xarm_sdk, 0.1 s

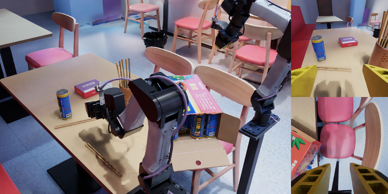R 274 -356 263, 44 -2 -90, -2 -100 1, 30. L 390 238 165, 96 -26 -14, -26 -97 2, 71. Camera -406 728 729, 64 -58 -51, -67 -74 0
right.set_servo_cartesian([273.8, -355.5, 263.3, 179.4, -25.9, -0.8])
right.set_gripper_position(273)
left.set_servo_cartesian([390.5, 237.6, 165.1, 171.8, -82.0, -7.1])
left.set_gripper_position(643)

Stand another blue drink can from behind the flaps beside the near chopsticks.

right.set_servo_cartesian([273.7, -355.6, 263.0, 179.4, -25.9, -0.7])
right.set_gripper_position(267)
left.set_servo_cartesian([353.4, 231.9, 181.0, 176.8, -82.7, -9.5])
